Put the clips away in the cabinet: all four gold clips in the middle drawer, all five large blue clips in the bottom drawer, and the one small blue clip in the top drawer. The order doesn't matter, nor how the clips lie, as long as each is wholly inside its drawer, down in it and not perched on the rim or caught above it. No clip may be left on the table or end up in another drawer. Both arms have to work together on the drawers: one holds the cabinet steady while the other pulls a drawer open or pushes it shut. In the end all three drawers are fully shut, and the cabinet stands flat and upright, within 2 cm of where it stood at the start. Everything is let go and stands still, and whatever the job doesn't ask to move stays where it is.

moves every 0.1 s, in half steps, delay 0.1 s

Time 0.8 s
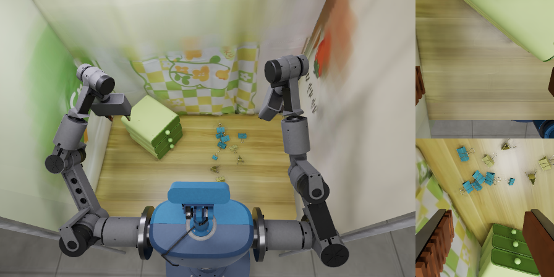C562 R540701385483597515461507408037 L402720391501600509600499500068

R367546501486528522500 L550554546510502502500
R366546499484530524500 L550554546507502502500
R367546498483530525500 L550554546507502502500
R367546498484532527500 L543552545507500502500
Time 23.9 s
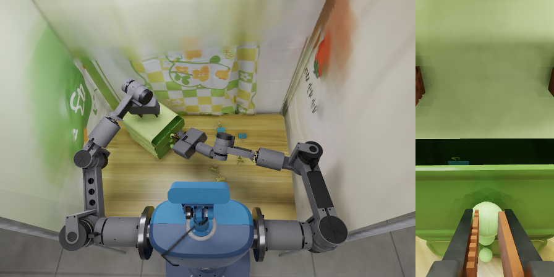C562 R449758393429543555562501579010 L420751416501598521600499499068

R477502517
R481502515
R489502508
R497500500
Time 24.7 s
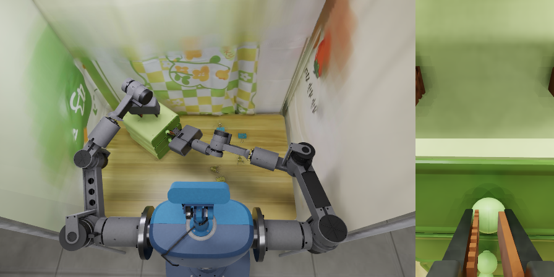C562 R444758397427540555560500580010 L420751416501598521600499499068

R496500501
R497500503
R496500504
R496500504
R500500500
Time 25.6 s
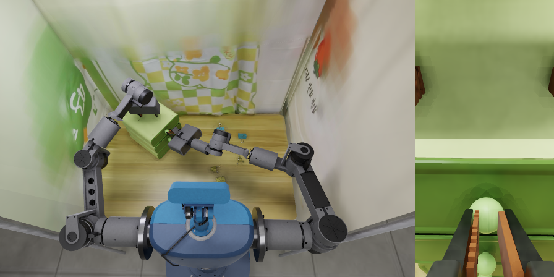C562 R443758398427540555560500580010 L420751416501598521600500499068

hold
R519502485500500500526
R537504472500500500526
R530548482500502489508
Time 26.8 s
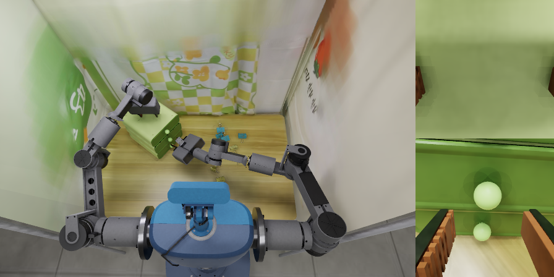C562 R448775393434550556562493579036 L420751416501598521600500499068

R486514514
R470526529501498501500
R466526525
R471522519
R483512508499500501473
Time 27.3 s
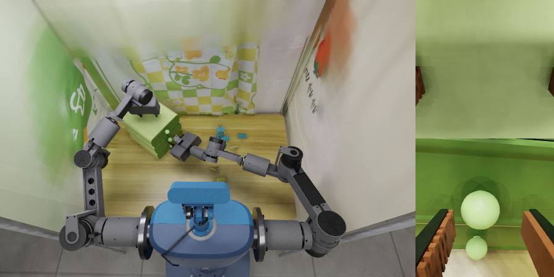C562 R444779398434549556561492579036 L420751416501598521600500499068

R493502498499500501473
R500500500500500500489
R500500500500500500489
R500500500500500500489
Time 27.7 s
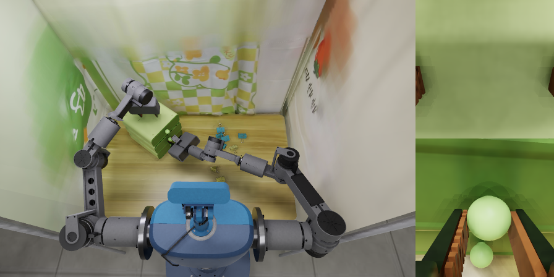C562 R442780399433549556561493579021 L420751416501598521600500499068

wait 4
R526500481494500491490
R552500458489502486490
R574500447488502481490
R586500439485502479490
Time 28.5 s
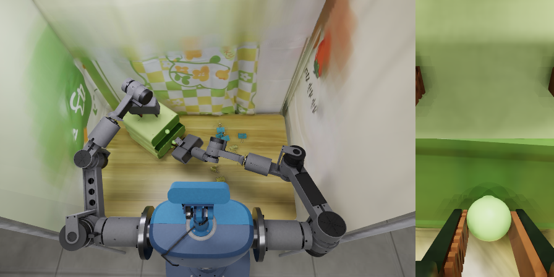C562 R449780393437556554561493579021 L420751416501598521600500499068

R590500435483502477490
R590500435483502477490
R573500446485502481490
R559500457489502486490
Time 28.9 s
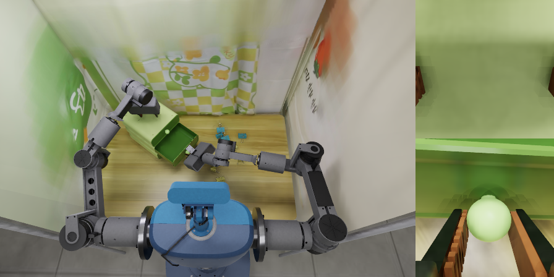C562 R465780381447570548561493579021 L420751416501598521600500499068

R531498478493502493515
R509498494499500499515
R499500499500500500506
R500500500
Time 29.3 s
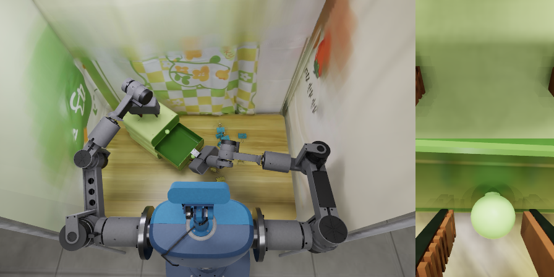C562 R472780374452576544561494579036 L420751416501598521600500499068

hold
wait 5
R520502483496502499522
R542502465489506497522
R563512461469522488506
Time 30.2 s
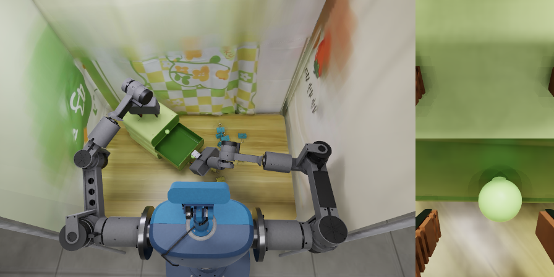C562 R475781371453577542562495578055 L420751416501598521600500499068

R573524457454534481500
R576524455452540477500
R577522453454542475500
R576520455457542472500
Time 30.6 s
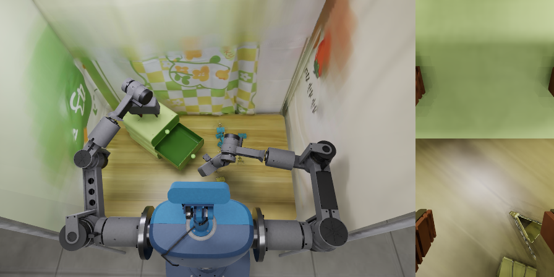C562 R491785363474594524580507559058 L420751416501598521600500499068

R574520456459544470500
R557516464471534475500
R540512472479522481500
R520506486490510490500
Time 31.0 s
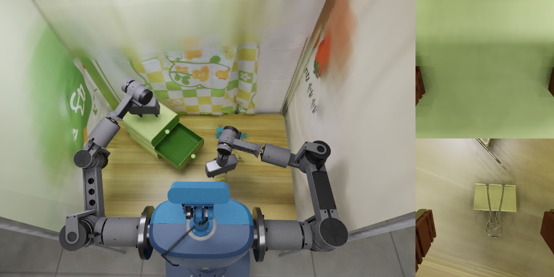C562 R505789355497600503594502533058 L420751416501598521600500499068

R504502496
hold
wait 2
R500524500500502500500
R500550497500504500500
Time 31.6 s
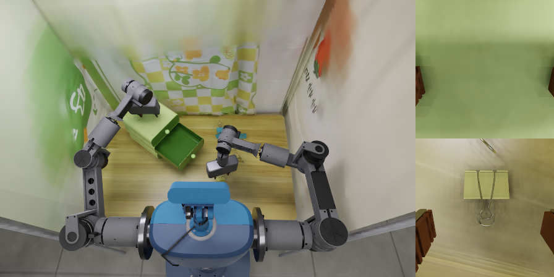C562 R506790354500600501595500530058 L420751416501598521600500499068

R500562497
R500562497500504500500
R500554497
R501546499
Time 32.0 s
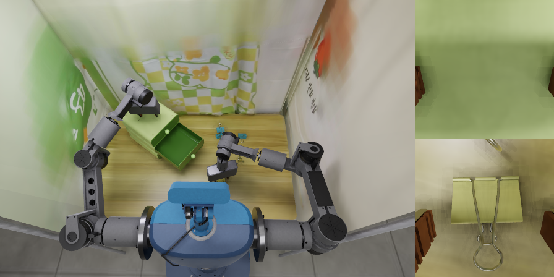C562 R507802353500600501596500527058 L420751416501598521600500499068

R500524500500500500466
R499506499500500500466
R500500500500500500485
R500500500500500500485
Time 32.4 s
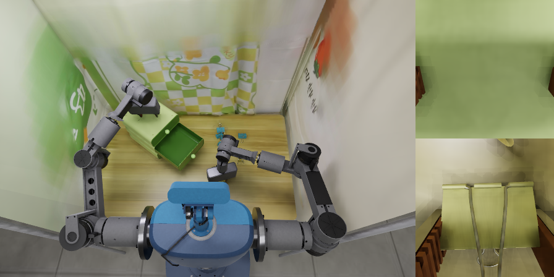C562 R507807353500600501596500527040 L420751416501598521600500499068

R500500500500498500485
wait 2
L501500499
hold
R500470500
R500440500500498503490
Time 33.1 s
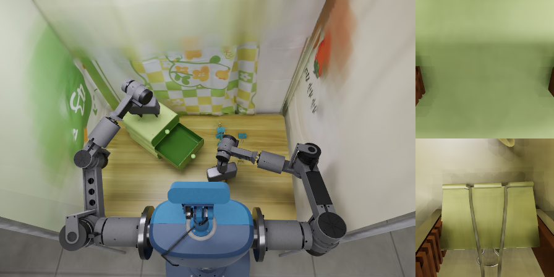C562 R506806353500600501596500528040 L420751416501598521600500499068

R494408503501496507490
R490388507504494510490
R464390521508488517490
R442400532510484524490
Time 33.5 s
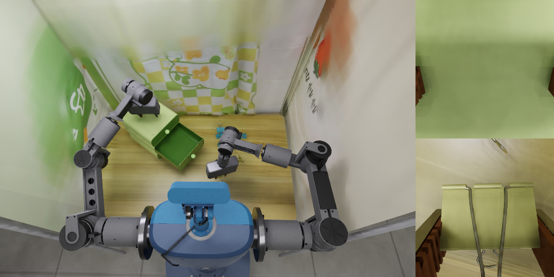C562 R504786354493600502595506532040 L420751416501598521600500499068

R419424540512480530490
R403442547515476533490
R397454549519476534490
R396458551521478536490
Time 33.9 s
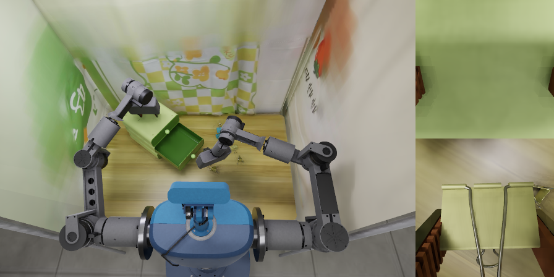C562 R486771363470595509585522548040 L420751416501598521600500499068

R395458549519478534490
R395458549522478534490
R393470548524478533490
R395480546524480530490
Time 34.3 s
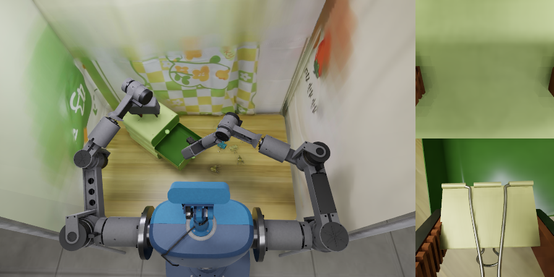C562 R464762374445582517568532566040 L420751416501598521600500499068

R410510537518486524490
R427538529514492517490
R449562516507494510490
R462576509503496506490
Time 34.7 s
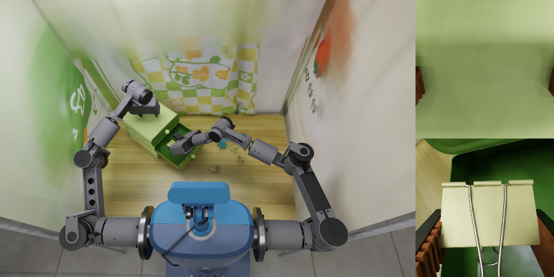C562 R446766382431569521556532577040 L420751416501598521600500499068

R474570505
R482558501
R492532500500500500514 L500502500
R496510499500500500514
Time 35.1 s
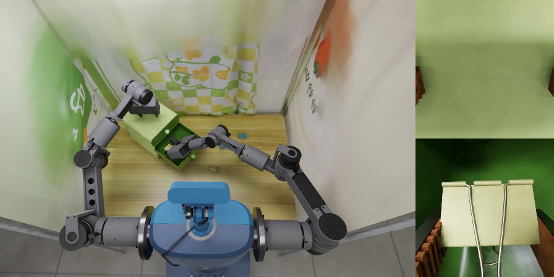C562 R442778384430568521554532577040 L420751416501598521600500499068

R499500501500500500505
hold
hold
hold
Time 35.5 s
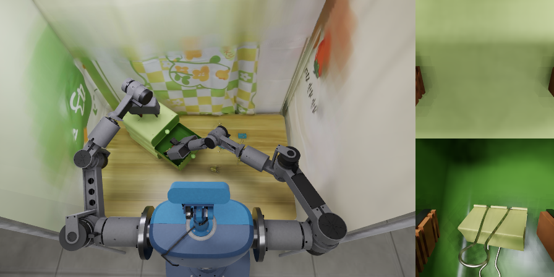C562 R441779384430568521554532577053 L420751416501598521600500499068

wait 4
R513472496499502499500
R526442492
R548418495496502493500
R568404498495506489500
R595430509490510481500
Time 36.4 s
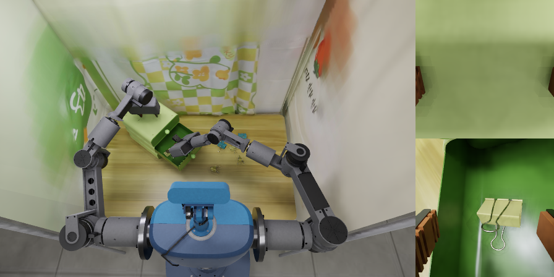C562 R446769381431570520556533576053 L420751416501598521600500499068

R614464517485514476500
R623498526482518473500
R621520527483518471500
R620530529483518471500
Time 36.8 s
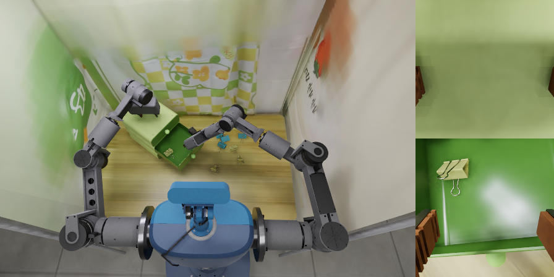C562 R471761384449584517570529566053 L420751416501598521600500499068

R621532530485520473500
R621532530486520471500
R621532530488520470500 L500500500
R620534529488520470500
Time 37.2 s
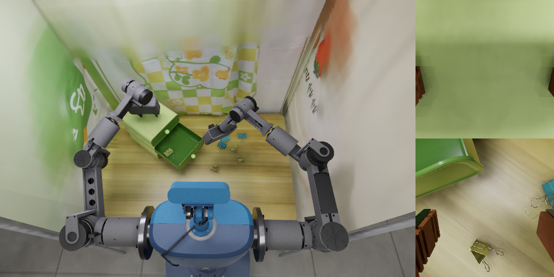C562 R497768391470594513583519552053 L420751416501598521600500499068

R617536529488522470500
R601558524492518474500
R586580520493514479500
R551576509496510487500
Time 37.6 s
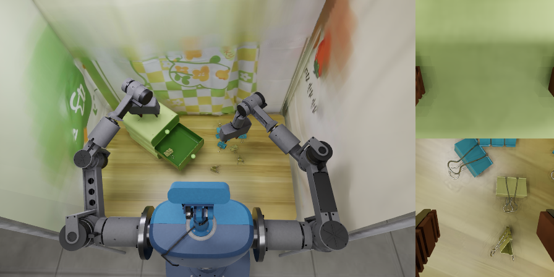C562 R520778397491599509592504538053 L420751416501598521600500499068

R518566502499504496500
R503536500
R500510500
hold
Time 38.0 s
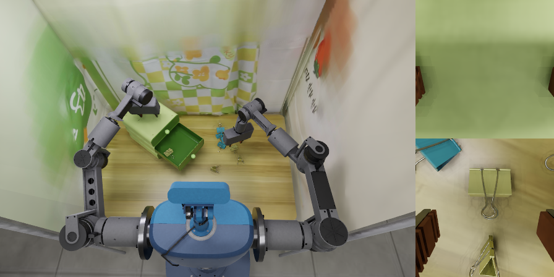C562 R525789397496600508593501536053 L420751416501598521600500499068

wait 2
R500524503500502500505 L501500499
R500550506
R500562503
R500564503
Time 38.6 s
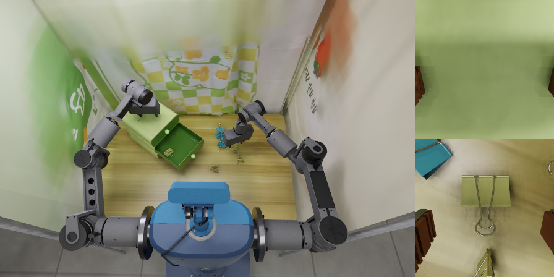C562 R525796399496600508594501534058 L420751416501598521600500499068

R500556503500502500500
R499546501
R499524501500500500465
R499506499500500500465
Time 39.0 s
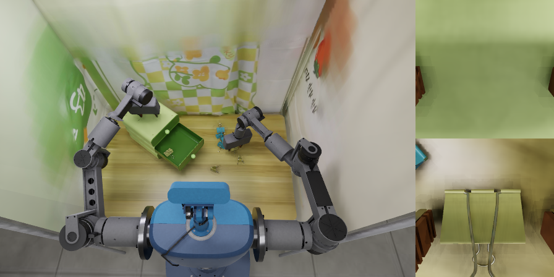C562 R525806399496600508594501534048 L420751416501598521600500499068

R500500500500500500486
R500500500500500500486
R500500500500500500486
hold
L500502500
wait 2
R500468500
R500434500501498501490
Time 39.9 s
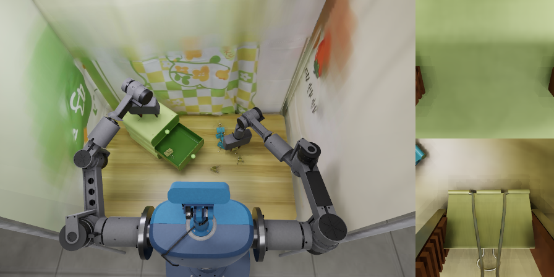C562 R525805399496600508594501534038 L420751416501598521600500499068

R499398501
R501376501503498503490
R483372503507494507490
R465376504510490510490
